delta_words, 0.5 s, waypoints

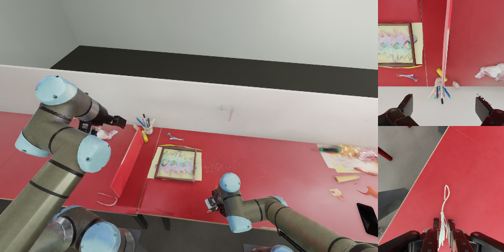R 183 930 275, 0 100 1, -41 -1 91, 14. L -300 530 478, 6 89 45, -99 0 13, 88. Camera 943, 3 74 67, 100 -3 0

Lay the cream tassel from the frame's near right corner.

R left 7 up 52 away 4 tipaway 0 close 14
